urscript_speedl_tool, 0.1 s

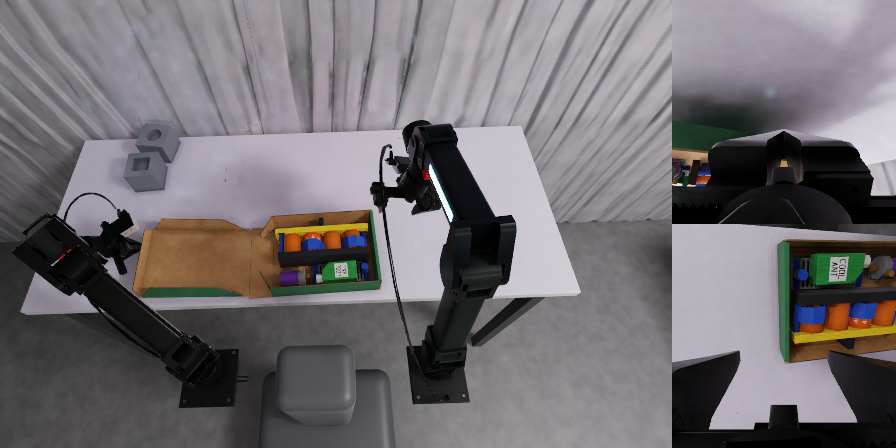R 131 783 487, -21 98 1, -98 -21 -5, 80. L -545 954 484, 58 72 37, -53 -1 85, 0. Camera 1004, -1 87 50, 100 2 0

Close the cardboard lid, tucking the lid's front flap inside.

speedl(in_tool([0.000, 0.000, 0.000, 0.00, 0.00, 0.00]), a=5) # right
rq_move(11) # right
speedl(in_tool([-0.158, -0.034, -0.065, 0.00, -0.05, 0.11]), a=5) # left
rq_move(255) # left
